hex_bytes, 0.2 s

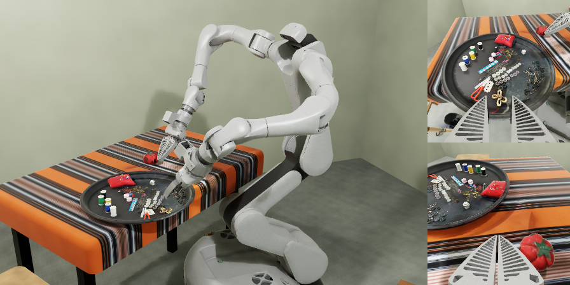R -240 774 1913, -46 74 -48, -72 0 69, 0. L -145 725 1470, -49 74 46, 69 0 73, 47. Camera 826, 0 34 94, 100 0 0

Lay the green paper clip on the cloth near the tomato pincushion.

7BA7F982E7FC80182AFED80080080080080080098A
